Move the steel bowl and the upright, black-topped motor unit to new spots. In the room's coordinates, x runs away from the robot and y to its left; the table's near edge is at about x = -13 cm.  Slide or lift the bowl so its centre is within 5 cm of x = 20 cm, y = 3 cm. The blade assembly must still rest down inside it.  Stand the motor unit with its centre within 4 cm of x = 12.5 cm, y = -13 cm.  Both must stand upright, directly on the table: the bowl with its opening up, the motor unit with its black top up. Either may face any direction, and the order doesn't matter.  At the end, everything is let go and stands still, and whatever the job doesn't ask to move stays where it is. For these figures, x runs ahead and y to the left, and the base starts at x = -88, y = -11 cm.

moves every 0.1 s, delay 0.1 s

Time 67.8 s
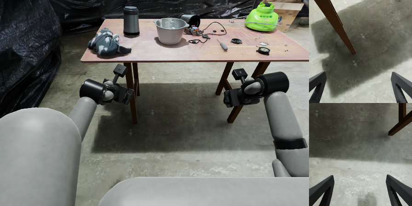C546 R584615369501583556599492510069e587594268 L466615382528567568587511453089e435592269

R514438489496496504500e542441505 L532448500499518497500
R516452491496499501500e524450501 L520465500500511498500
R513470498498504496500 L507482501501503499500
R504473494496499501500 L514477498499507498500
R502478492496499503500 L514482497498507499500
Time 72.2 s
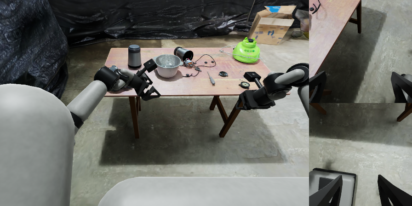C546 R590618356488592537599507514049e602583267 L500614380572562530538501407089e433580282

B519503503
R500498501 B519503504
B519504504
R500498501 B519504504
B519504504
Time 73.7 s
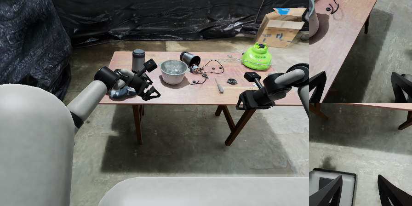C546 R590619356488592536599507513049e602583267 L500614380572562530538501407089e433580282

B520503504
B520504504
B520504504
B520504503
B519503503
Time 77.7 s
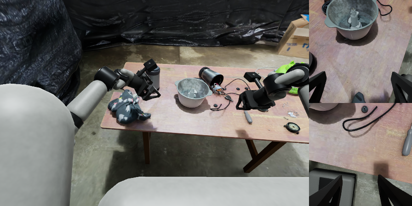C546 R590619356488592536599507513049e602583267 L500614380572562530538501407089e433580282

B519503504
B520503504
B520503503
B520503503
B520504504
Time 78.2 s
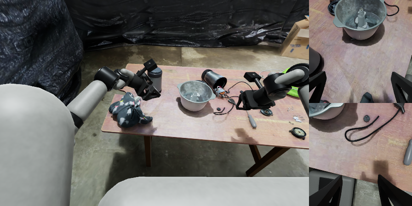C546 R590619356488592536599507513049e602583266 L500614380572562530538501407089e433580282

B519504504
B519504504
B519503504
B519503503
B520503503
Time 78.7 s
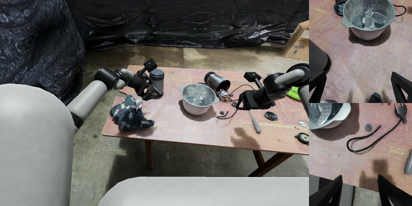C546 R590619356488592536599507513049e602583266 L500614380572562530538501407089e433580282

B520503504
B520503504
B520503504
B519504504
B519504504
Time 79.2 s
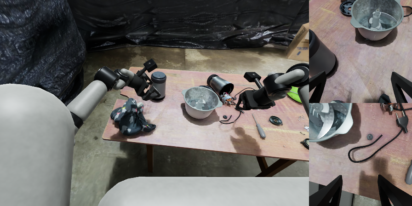C546 R590619356488592536599507513049e602583266 L500614380572562530538501407089e433580282

B519504503
B519503503
B520503504
B520503504
B520503504
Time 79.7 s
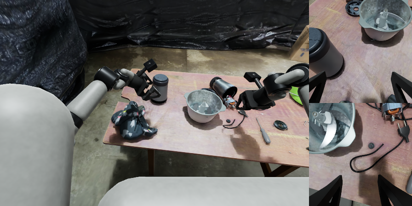C546 R590619356488592536599507513049e602583266 L500614380572562530538501407089e433580282

B520503504
B519503503
B519503503
B519504504
B519504504
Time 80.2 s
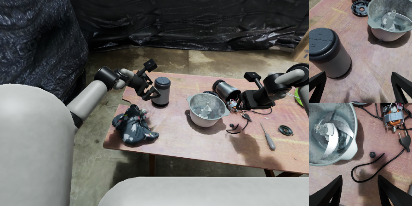C546 R590619356488592536599507513049e602583267 L500614380572562530538501407089e433580282

B520504504
B520503504
B520503503
B520503503
B519503503
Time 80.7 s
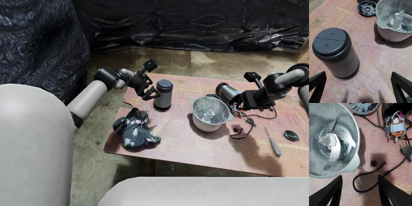C546 R590619356488592536599507513049e602583266 L500614380572562530538501407089e433580282

B519503504
B519503504
B519503504
B520504504
B520504504
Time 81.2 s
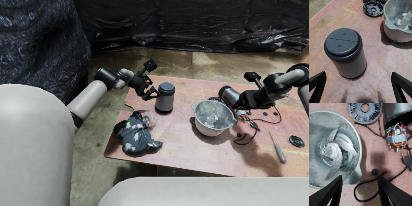C546 R590619356488592536599507513049e602583266 L500614380572562530538501407089e433580282

B520504503
B520503503
B519503504
B519503504
B519503504
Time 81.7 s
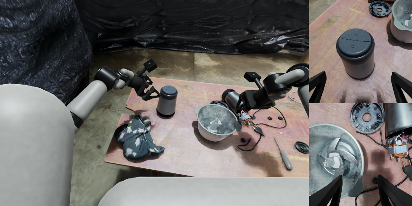C546 R590619356488592536599507513049e602583266 L500614380572562530538501407089e433580282

B514503503
B510502501
B505501501
hold
hold
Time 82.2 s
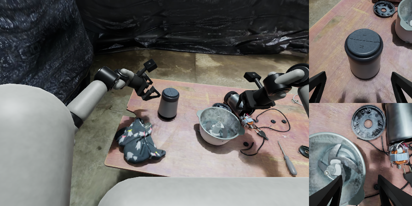C546 R590619356488592536599507513049e602583266 L500614380572562530538501407089e433580283

hold
L509508502498500499500
L519516504496500498500
L526521503496501498500
L526518505497501498500
L520512507
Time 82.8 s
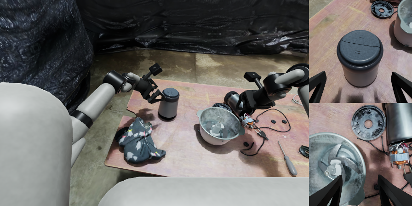C546 R590619356488592536599507513049e602583266 L509622381574561526537494407089e439582286

L517507506
L515505506
L514506506
L514507507
L514507507
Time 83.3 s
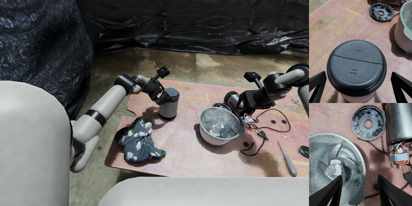C546 R590619356488592536599507513049e602583266 L516626383575561525537492407089e446584289

L513505506
L511504505
L508503504
L506502503
L503501502501499501460
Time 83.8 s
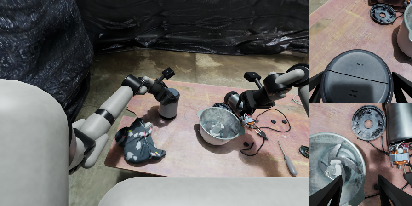C546 R590619356488592536599507513049e602583266 L521628385575561525537492407089e451584291

L501500501501500501460
L500501501501500501460
L500501501501500501460
L500500501501500501460
L500493500
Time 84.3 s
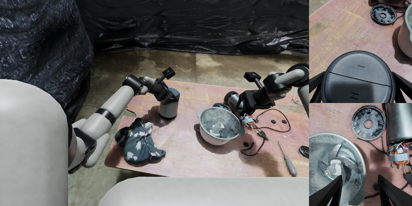C546 R590619356488592536599507513049e602583266 L521628386575561525537493407086e451584291

L500486500
L500479501
L500473503
L500475506
L503478506503500498490
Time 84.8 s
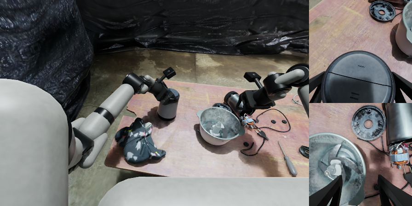C546 R590619356488592536599507513049e602583266 L521626384573564524537493408086e450583291

L503484505
L503486504
L502487505
L502487505
L501488505
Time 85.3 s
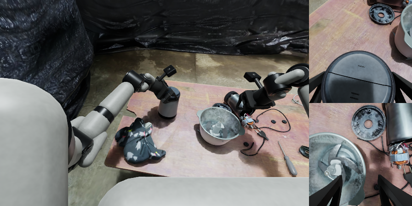C546 R590619356488592536599507513049e602583266 L521624384574563525537492408086e449583292

L501490504
L501494502
L500497501
L500498501
hold
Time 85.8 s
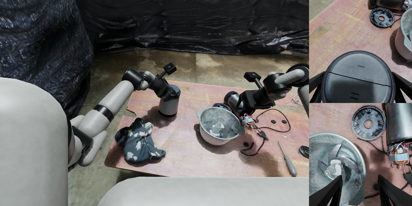C546 R590619356488592536599507513049e604581265 L521622385574562526537494407086e448582291

R500507500503496503500 L500496489500502500490
R500516501506492506500 L501494477500504500490
R506523496506489505500 L501495466499506500490
R504525496507489506500 L499501461497506501490
R501524497507489506500 L498503459497506501490
R499524497507489507500 L500501460498506501490
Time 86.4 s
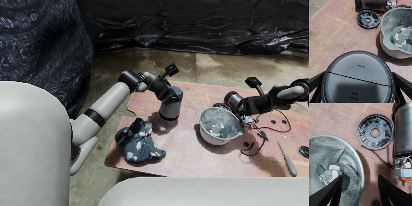C546 R591626359473585546595515528049e612573258 L522617373576561521530495405086e442583286

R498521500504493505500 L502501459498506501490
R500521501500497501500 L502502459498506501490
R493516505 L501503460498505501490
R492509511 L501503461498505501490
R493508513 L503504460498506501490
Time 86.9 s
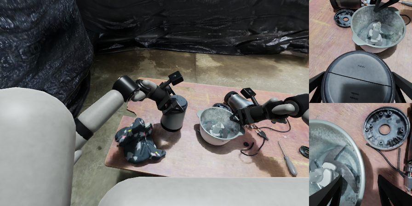C546 R589638359465582546591518537049e612574257 L525611354579560512518496402081e433583278

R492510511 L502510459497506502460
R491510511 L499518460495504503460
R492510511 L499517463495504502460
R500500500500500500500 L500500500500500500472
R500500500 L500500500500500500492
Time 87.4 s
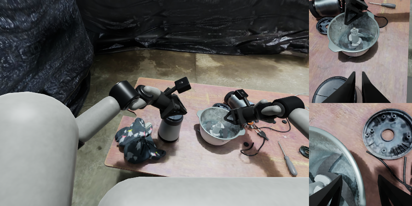C546 R586644362464581546591519537049e609577260 L528609341580559506509498400000e428582274

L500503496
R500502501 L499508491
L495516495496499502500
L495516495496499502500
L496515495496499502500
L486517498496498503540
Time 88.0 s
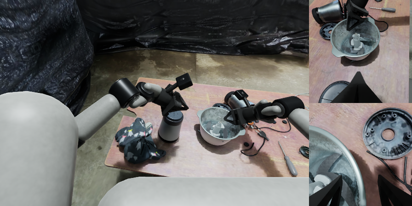C546 R587644362465582546591518537049e608577261 L529605342581558508509501400000e428582274

L478517501497498503540
L473515504497497503540
L472513505498498502540
L473513502497498502540
L473515502497498503535e486487493
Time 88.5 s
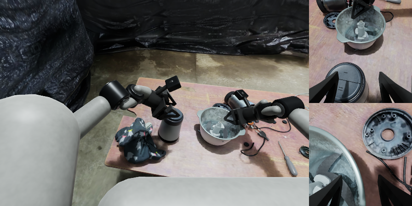C546 R587644362465582546591518537049e608577261 L517610345579561510513500401071e424580271

L484510499498499502518e490488497
L483509502498498502507
L484506503
L483507503
L488508500498499502500
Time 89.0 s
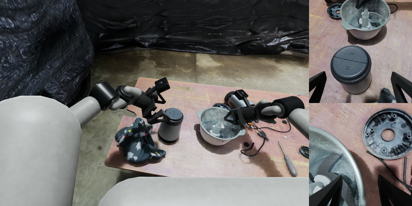C546 R587644362465582546591518537049e608577261 L510612347578562512515499401089e420576270

L492508497
L491507498
L490507498e494491498
L490508498498499501500e494491499
L490507500
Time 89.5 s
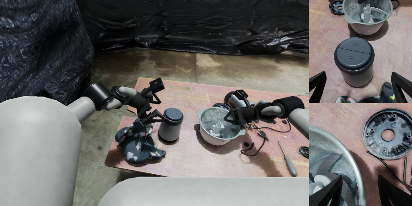C546 R587644362465582546591518537049e608577261 L506615347577563511516497401089e418574269

L491504502
L493504501
L495504500
L498503498
L498503498
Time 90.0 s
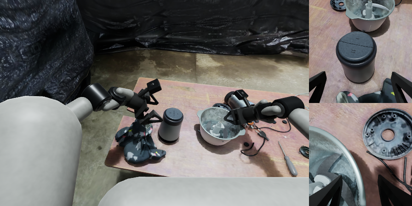C546 R587644363465582546591518537049e608577261 L504615348576563512517498401089e417573268

L498503498
L498502499
L499501499
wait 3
R499499501500500500467 L507508502499500499500
R498499502501500500467 L514516505
R498498502 L520518506499500498500
R499499502501500501517 L522513506
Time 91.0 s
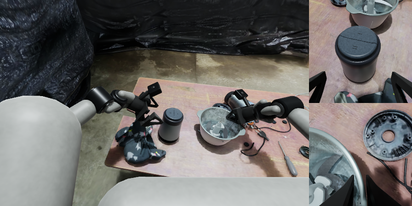C546 R586644363465581546591518537015e608577261 L505621348576564511518495402089e420576269

R499499502501500501536 L519508506
R498499501501500501527 L518506505
R499500501500500500511 L517504506
L517504506
L512501504
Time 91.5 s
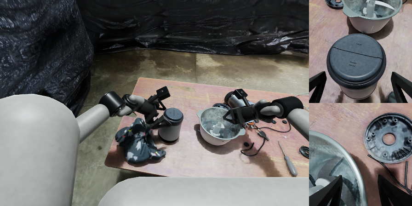C546 R586644364464580547591519538049e608577261 L514627350578562509517494402089e426581272

L509501505
L509502504
L511503504
L508501503
L507501503
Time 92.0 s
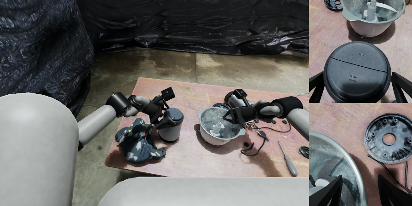C546 R586644364464580547591519538049e608578261 L518628351578562510517494402089e429583274

L508501503
L509502503
L509502503
L507501503
L505499502
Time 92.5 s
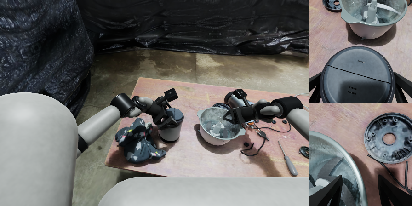C546 R586644364464580547591519538049e608578261 L521630351578562510517494402089e431585275

L503498502
L502499502
L502499502
L502498502
L501499502
L500499502
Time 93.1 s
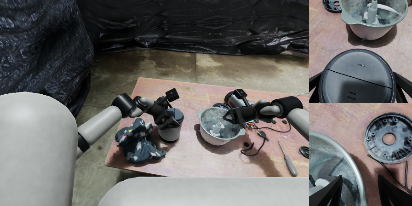C546 R586644364464580547591519538049e608578261 L521629352578562510517495402089e432585275

hold
hold
hold
R500499499500500500460 L500499500499500500460
R500499499500500500460 L500499500499500500460
R500499499500500500465 L500499500500500500460
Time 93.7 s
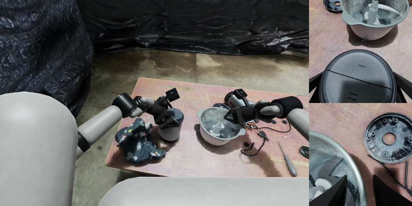C546 R586644364464580547591519538015e608578261 L522629352577562510517495402087e432585275

R499499500500500500485 L500499500500500499460
R501499500500500500492 L500499500500500499460
R501499500500500500492
R500499500500500500492
R500494500 L500496499
R500488500 L500493499
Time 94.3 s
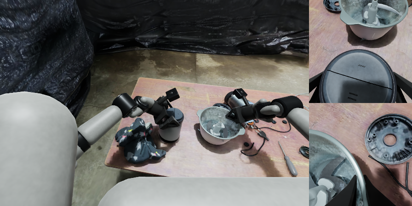C546 R585643364463580547590520538009e608577261 L522629352578562510517495402087e432585275

R500482500 L500490499
R500476502 L502485499
R499475503 L502483501
R498476504 L502481502
R498485503 L503481504
